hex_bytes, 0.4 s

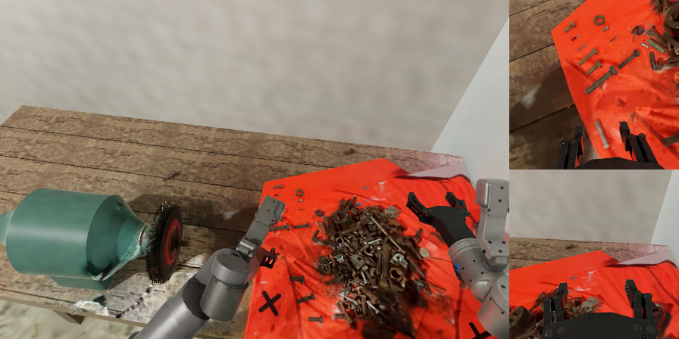R 370 543 403, 2 25 97, 100 -1 -2, 72. L 16 659 351, 25 72 64, 89 10 -45, 46. Camera 710, 0 75 66, 100 0 0

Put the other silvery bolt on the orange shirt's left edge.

8008008008008008000009B46D573F6D76A5C335D4
